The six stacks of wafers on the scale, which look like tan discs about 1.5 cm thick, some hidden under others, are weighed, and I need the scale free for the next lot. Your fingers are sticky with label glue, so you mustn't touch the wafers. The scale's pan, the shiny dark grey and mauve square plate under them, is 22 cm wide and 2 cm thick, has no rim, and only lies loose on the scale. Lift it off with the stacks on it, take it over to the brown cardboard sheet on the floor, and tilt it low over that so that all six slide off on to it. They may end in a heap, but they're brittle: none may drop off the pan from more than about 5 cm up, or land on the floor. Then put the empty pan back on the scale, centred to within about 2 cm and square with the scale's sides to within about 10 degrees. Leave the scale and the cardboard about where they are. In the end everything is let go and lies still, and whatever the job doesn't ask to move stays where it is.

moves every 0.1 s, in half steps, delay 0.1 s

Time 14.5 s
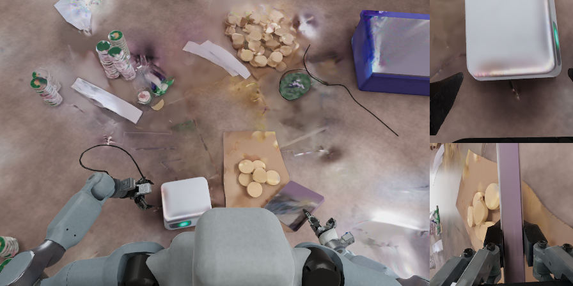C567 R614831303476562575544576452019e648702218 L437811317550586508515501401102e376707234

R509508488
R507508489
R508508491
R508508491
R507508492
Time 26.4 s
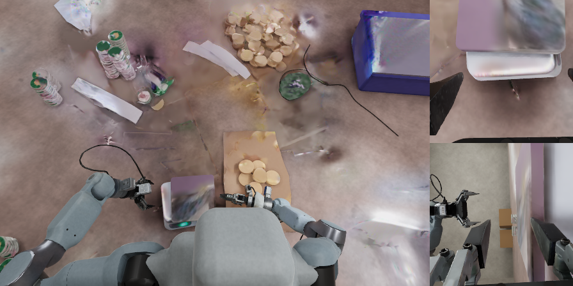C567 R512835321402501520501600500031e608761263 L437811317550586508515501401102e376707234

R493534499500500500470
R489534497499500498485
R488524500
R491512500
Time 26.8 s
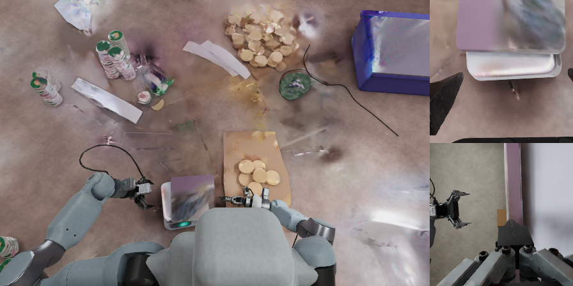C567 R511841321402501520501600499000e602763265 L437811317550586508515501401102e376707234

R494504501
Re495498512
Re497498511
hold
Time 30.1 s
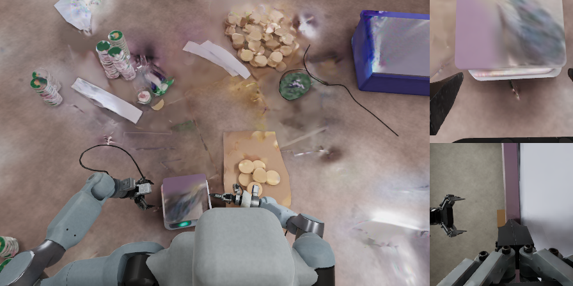C567 R499841325402501520501600500000e595765269 L437811317550586508515501401102e376707234

R552486487500498500530
R550468488500500500540
R546452488500500500540
R531446489500498500540
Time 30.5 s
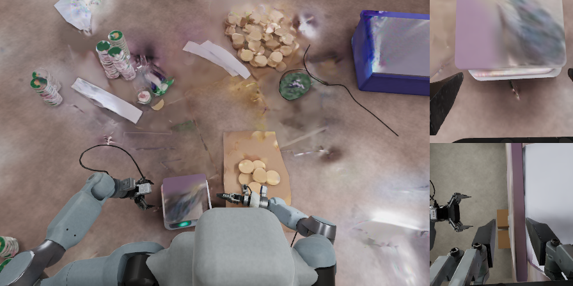C567 R511836323402502520502600499050e606761266 L437811317550586508515501401102e376707234

R518444495501500502540
R507464496501500502537
R503488494500498500524
R501500497500500500511
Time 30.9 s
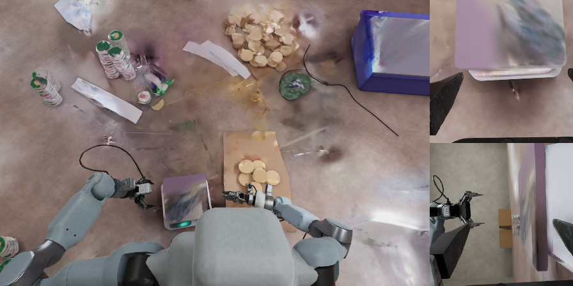C567 R513829322402501519501600500095e614757263 L437811317550586508515501401102e376707234

R503502498
R503504498
R504504500
R504502500
hold
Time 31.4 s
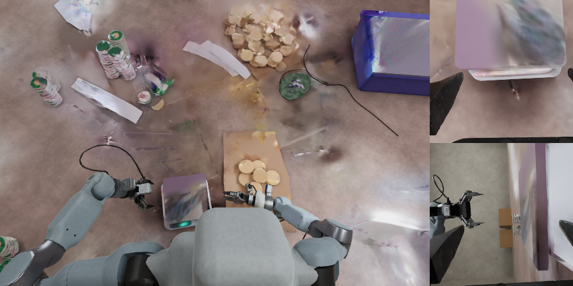C567 R513829322402501519501600500101e614757263 L437811317550586508515501401102e376707234

hold
hold
hold
hold
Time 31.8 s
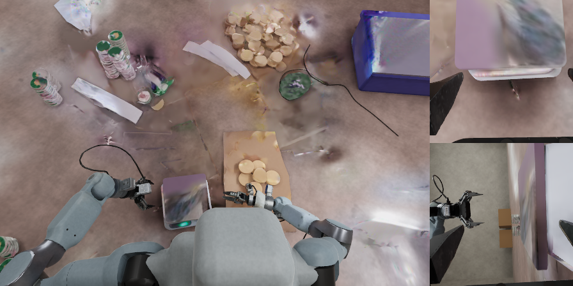C567 R513829322402501519501600500101e614757263 L437811317550586508515501401102e376707234

hold
hold
hold
hold
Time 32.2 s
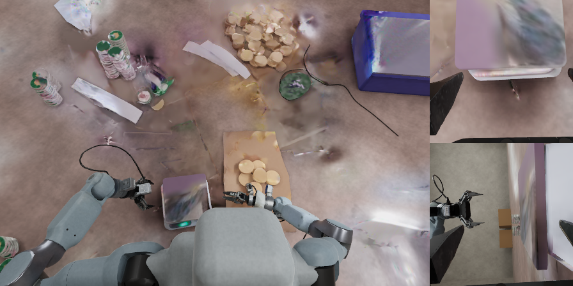C567 R513829322402501519501600500101e614757263 L437811317550586508515501401102e376707234

hold
hold
hold
hold
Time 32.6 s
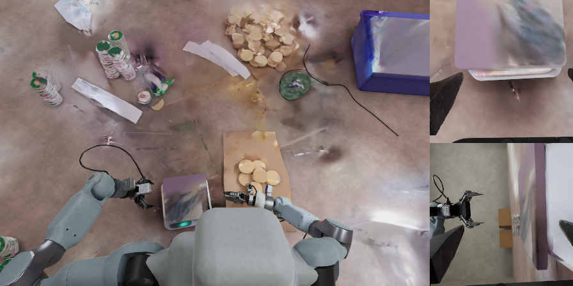C567 R513829322402501519501600500101e614757263 L437811317550586508515501401102e376707234

done
